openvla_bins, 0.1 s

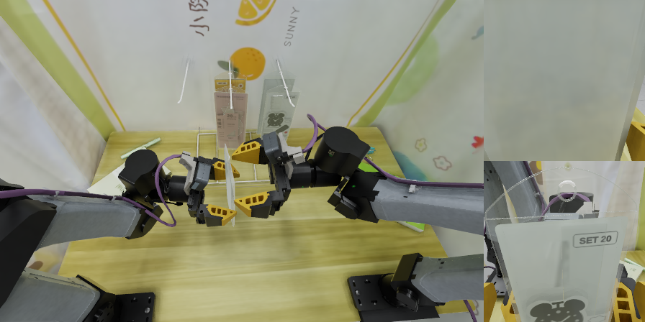R -6 32 427, -100 5 -4, -7 -81 58, 93. L -19 68 479, 100 7 -1, -6 82 -56, 82. Camera 620, 3 -56 -83

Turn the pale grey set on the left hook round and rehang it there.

126 128 128 127 127 128 255 128 128 128 128 128 128 182
